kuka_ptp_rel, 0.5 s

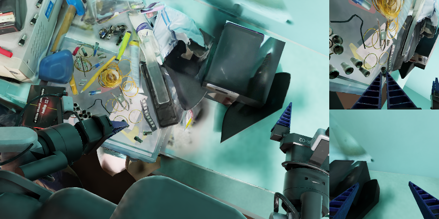R joints 11 -19 5 -136 -11 40 -82, 436 -218 193, 95 15 -26, 15 -99 -1, 103. L joints 21 77 -31 -145 -7 29 -56, 248 172 97, 62 -40 -68, 59 -33 74, 10. Camera 129 7 1084, 19 9 -98, 41 -91 0

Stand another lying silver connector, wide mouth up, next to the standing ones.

L: PTP_REL {A1 11.68, A2 -11.07, A3 0.12, A4 0.32, A5 -24.63, A6 -0.20, A7 12.90}
L: GRIP(0.0)
